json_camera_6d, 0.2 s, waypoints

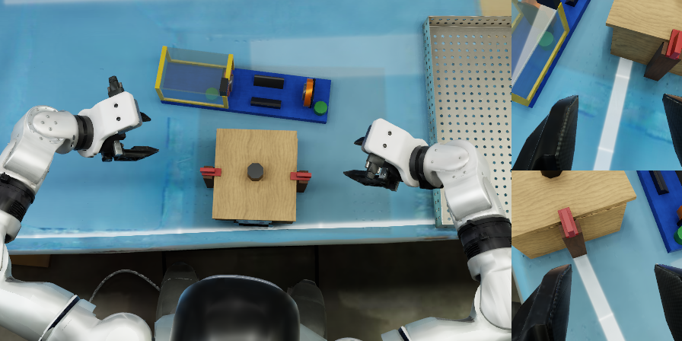R 154 -17 830, -67 -7 74, 36 -90 24, 48. L -165 -55 834, 68 -2 74, 27 93 -23, 49. Camera 955, 0 -24 -97
{"right": {"position": [0.154, -0.017, 0.830], "rotation": [-0.652, -0.427, -0.627, 0.360, -0.902, 0.239], "gripper": 0.048}, "left": {"position": [-0.165, -0.055, 0.834], "rotation": [0.685, -0.356, -0.636, 0.274, 0.934, -0.228], "gripper": 0.049}}

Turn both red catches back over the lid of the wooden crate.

{"right": {"position": [0.163, -0.019, 0.829], "rotation": [-0.643, -0.464, -0.610, 0.407, -0.881, 0.241], "gripper": 0.049}, "left": {"position": [-0.166, -0.057, 0.833], "rotation": [0.676, -0.369, -0.638, 0.287, 0.929, -0.233], "gripper": 0.050}}
